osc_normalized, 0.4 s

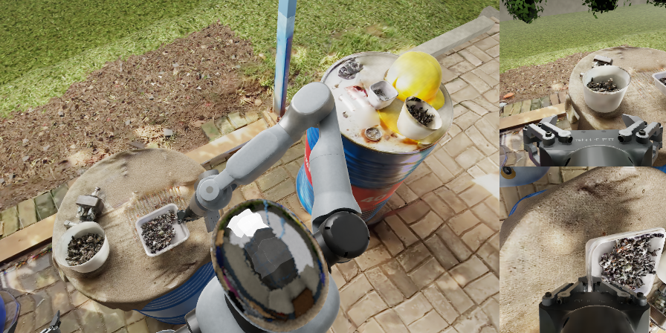R 376 57 57, 30 39 -87, 11 89 44, 7. L 297 481 193, 77 -26 -59, -33 -94 -1, 102. Camera -81 80 1117, 42 -28 -87, -55 -83 0

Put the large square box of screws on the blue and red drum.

[0.001, -0.001, -0.001, 0.000, 0.000, 0.000, 1.00, 0.000, 0.000, 0.000, 0.000, 0.000, 0.000, -1.00]
